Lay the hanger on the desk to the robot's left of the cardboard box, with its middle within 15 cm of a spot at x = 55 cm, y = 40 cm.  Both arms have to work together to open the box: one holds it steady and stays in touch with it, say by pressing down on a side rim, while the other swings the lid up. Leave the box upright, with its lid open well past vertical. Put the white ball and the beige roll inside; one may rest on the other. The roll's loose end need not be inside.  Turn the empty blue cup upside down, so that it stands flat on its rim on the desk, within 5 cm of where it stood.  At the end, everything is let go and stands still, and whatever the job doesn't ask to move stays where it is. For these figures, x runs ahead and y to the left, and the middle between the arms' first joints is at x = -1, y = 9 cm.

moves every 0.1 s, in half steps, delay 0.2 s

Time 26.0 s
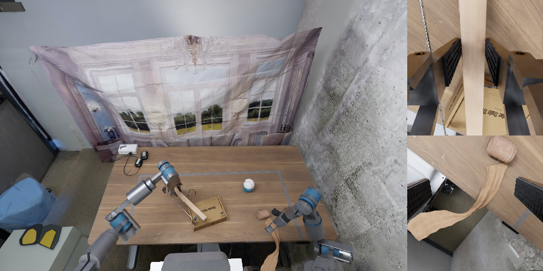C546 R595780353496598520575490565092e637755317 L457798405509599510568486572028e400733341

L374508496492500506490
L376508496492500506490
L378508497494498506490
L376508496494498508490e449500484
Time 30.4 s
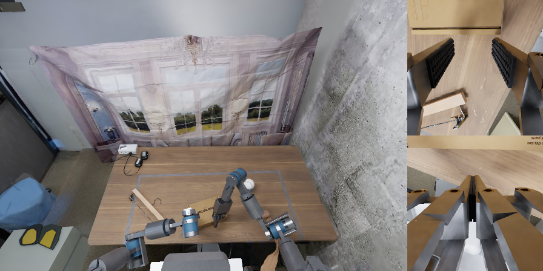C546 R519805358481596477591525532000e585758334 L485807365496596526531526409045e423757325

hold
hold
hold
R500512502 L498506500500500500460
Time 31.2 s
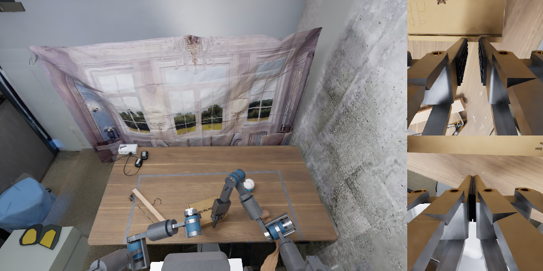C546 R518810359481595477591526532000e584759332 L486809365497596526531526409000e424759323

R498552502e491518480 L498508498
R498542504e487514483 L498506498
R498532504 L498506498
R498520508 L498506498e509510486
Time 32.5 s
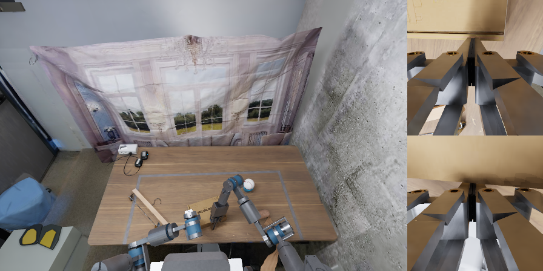C546 R518823362482595476592525531000e583762330 L485811366496596528532527409000e426763318

R498478504
R498478506
R498478506
R498476506e484496501
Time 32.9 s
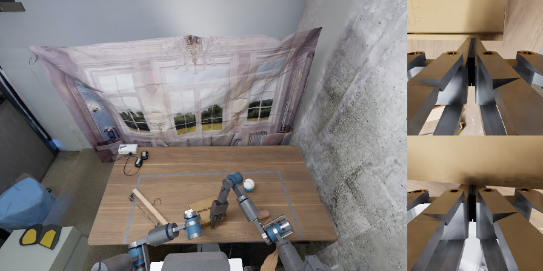C546 R518819363483595476592525531000e581760331 L485811366497596528532527409000e426763318

R498476506e482496499
R496478506
R498478506
R498476506
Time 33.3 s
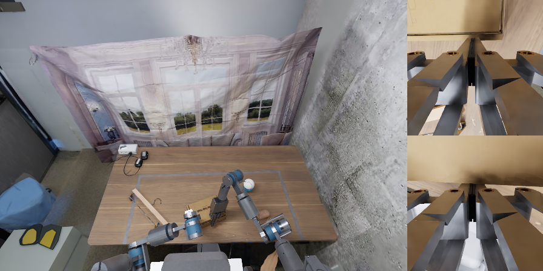C546 R517815364482595476592525531000e579758332 L485811366497596528532527409000e426763318

R498486504
R500496502
hold
hold
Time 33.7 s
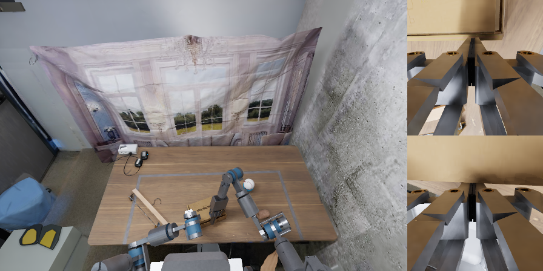C546 R517812365482595476592525531000e579757333 L485811366497596528532527409000e426763318

R498492502510504504500
R498486506520506507500
R500492504534508512500
R500500502543512516500
R500500502549514518500
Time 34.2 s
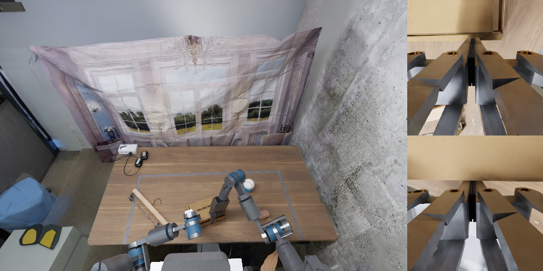C546 R516809366476597491591525532000e584763327 L485811366497596528532527409000e426763318

R500500504551516516500
R500486508547514516500
R500474510543512514500
R495454522526508507500
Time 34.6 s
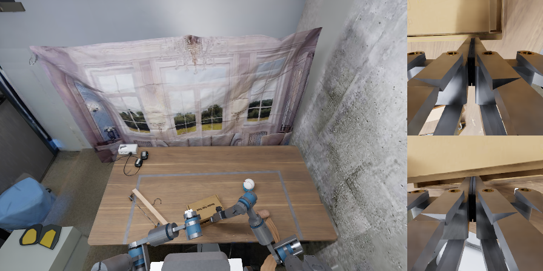C546 R515808367465589528591526532000e594775313 L485811366497596528532527409000e426763318

R492436534508502502500
R482426553
R477426567
R472434579
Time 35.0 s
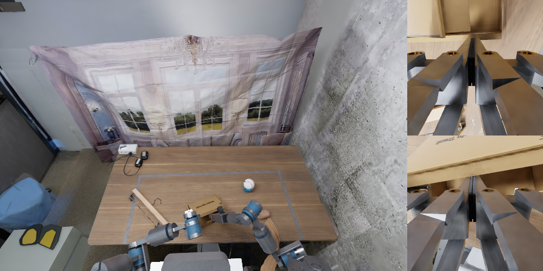C546 R513796374463584539592525531000e594774313 L485811366497596528532527409000e426763318

R470442587498500500500
R468458593492498498500
R466468597486496495500
R464488598486496495500e437424557
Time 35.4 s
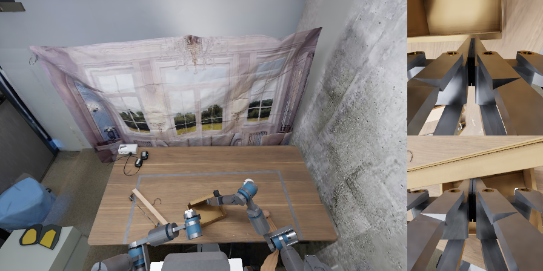C546 R507785393464586537592525531000e584762328 L485811366497596528532527409000e426763318

R464502598488496495500e436428545
R468520585490498498500
R471524575
R480526555
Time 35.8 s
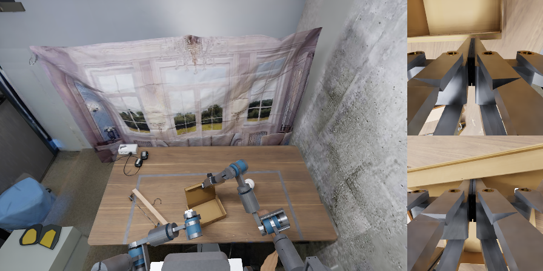C546 R500785413465590528591526532000e574749338 L485811366497596528532527409000e426763318

R486522541
R493512522
R498502506e486498495
Re488502495
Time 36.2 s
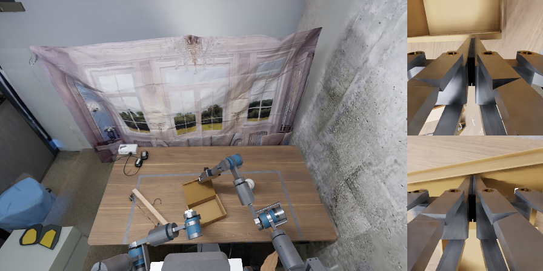C546 R497790422465590527591526531000e570743341 L485811366497596528532527409000e426763318

hold
hold
hold
R513498479500492496540 L498482498
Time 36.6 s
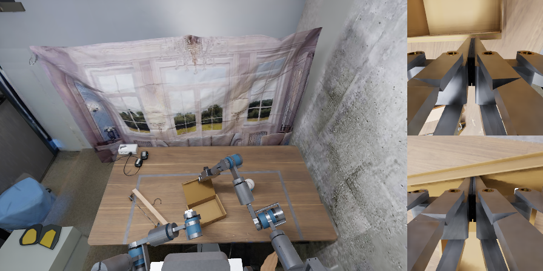C546 R497789422465589528591526531000e570743341 L485811366497596528532527409000e426763318

R524494457500484494540 L496466498
R551496438500472490540 L470448497494500498500
R571496425501462486540 L446434496490500494500
R597508438501452484537e550524494 L414436494484500489500
R612516455501444482525e556514498 L390444491479500487500
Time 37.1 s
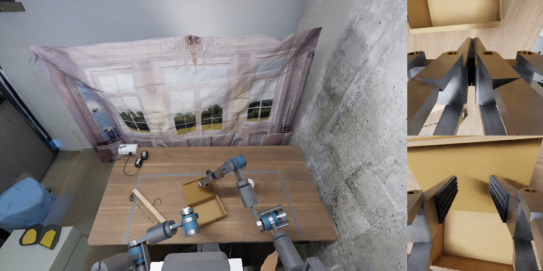C546 R506788410467592522585519550050e576747340 L479802364499597523532522408000e423761320

R620520465499446480510 L390452491478500489500
R621520469501446480500 L400454492480500489500e418478532
R623518469501444482500 L426464495486500491500e421474530
R621518469501444482500 L444474500490502496500
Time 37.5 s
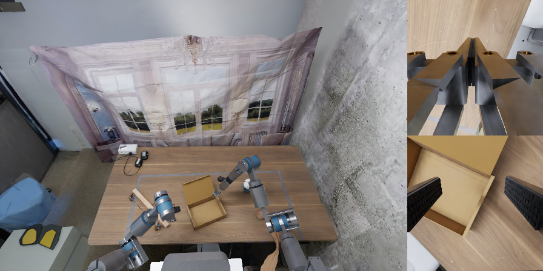C546 R530792401474596509557508582074e589749340 L458792361508599507532504405000e413760323

R621518469503444480500e558504493 L476488499
R622520467503446480500e555508488 L494496502e469488511
R622522467501446480500 Le465486512
R623520469501444480500
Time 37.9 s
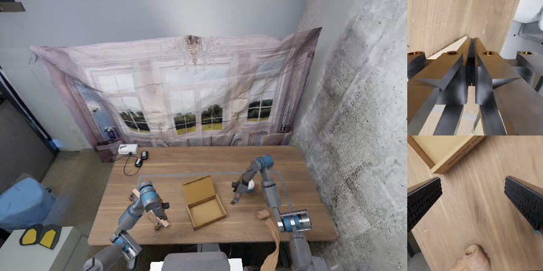C546 R556796395485599502518501598074e603749339 L451788361510599502532499405000e404757327

R624522467501450482500
R624524465501454484500
R612530465501472488500e564522453 Le474488507
R600534464500490494500e557530444 Le472486509
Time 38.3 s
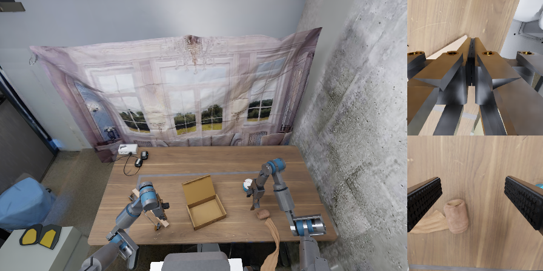C546 R581800388498600500477500597074e618751334 L450788361509600503531500405000e400755328

R571528471
R551520480
R524510491
R508504496
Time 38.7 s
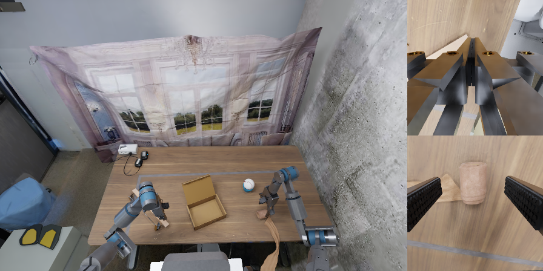C546 R597806381501600499473501596074e628755326 L450789361509600503532500405000e398754329

hold
hold
hold
hold
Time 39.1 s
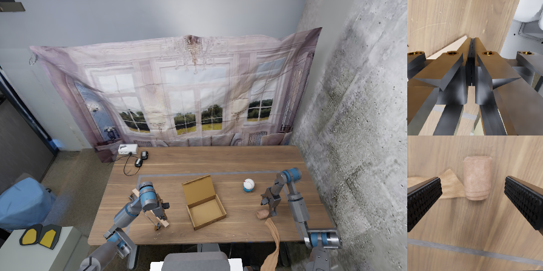C546 R598806381501600499473501596074e630755324 L450788361509600503531499405000e398754329

hold
R500516504
R500532508500502502500
R500546508
R500554506500502500500
R500554504
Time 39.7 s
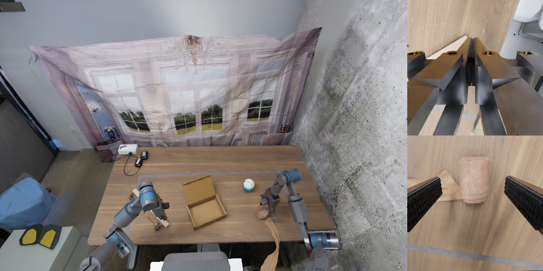C546 R598811382500600500474500596074e630756323 L450788361509600503531499405000e398753329

R500552500
R500542498
R500532498
R500516500
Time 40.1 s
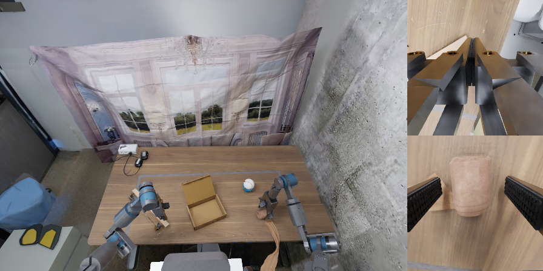C546 R598822383500600500474500597074e629760320 L450788361510600503531499405000e398753329

R500504500
hold
hold
R500500500500500500460
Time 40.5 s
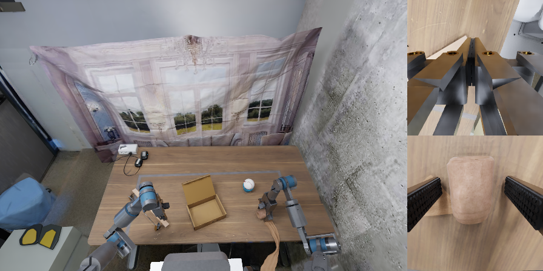C546 R598824383500600500474500597074e629761319 L450788361510600503531499405000e398753329

R500500500502500500460
R500500500500500500460
R500500500500500500460
R500500500500500500461
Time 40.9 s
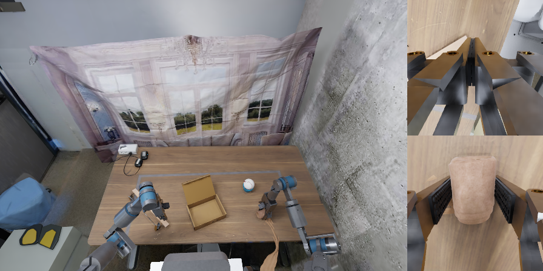C546 R597824383500600500474500597043e629761318 L450788361510600503531499405000e398753329

R500500500500500500461
R500500500500500500461
R496482500
R492464502
R474438503
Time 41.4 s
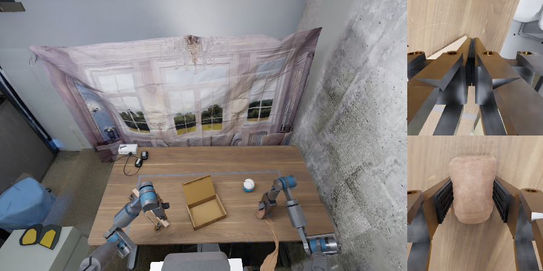C546 R598824383500600500474500597040e629760319 L450788361509600503531499405000e398753329

R456418504
R416432508
R383454511
R369466512
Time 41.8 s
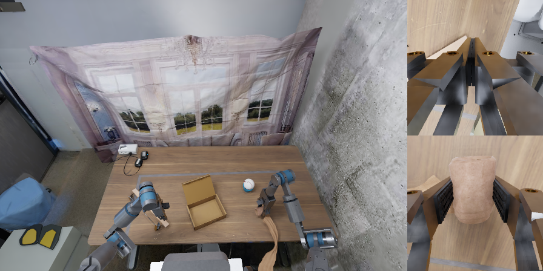C546 R588810384500600500475500597040e622757327 L450788361509600503531499405000e398753329

R369468512
R369468510
R369468510
R369468512e383474525
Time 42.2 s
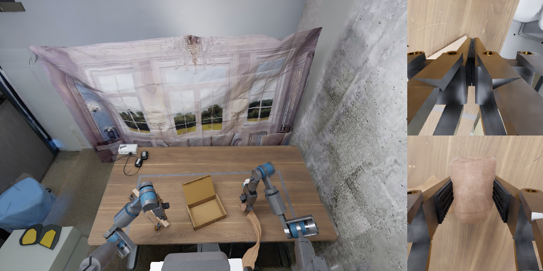C546 R561803386500600500474500597040e602753336 L450788361509600503531499405000e398753329

R367466512e379468519
R370474508
R375482510
R410524508
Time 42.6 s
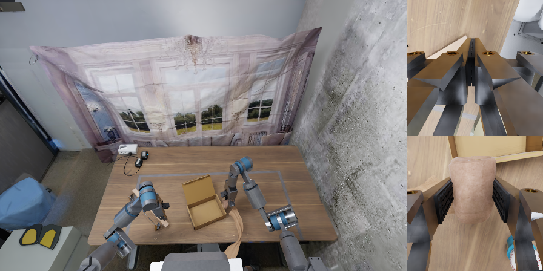C546 R534797388500600499474501597040e581747341 L450788361509600503531499405000e398753329

R444560503
R474580501e475534471
R488584499e485540469
R494580498
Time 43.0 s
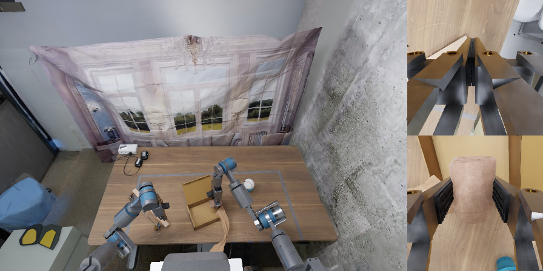C546 R520806390500600500474500597040e570746340 L450788361509600503531499405000e398753329

R494574498
R496552498
R500536498
R500518500
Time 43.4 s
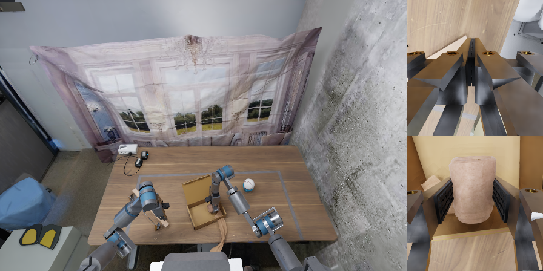C546 R519821390500600500474500597040e569751335 L450788361510600503531499405000e398753329

R500504500
hold
hold
R500500500500500500523
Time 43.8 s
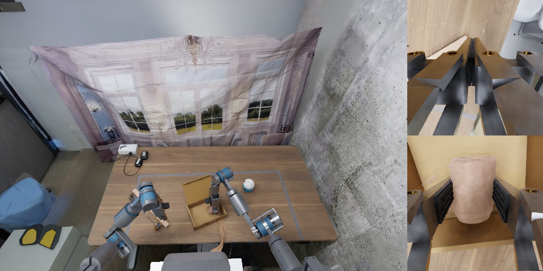C546 R519823390500600500474500597040e569752335 L450788361510600503531499405000e398753329

R500498500500500500523
R500496500500500500521
R500494500500500500506
R500476500
R500462500
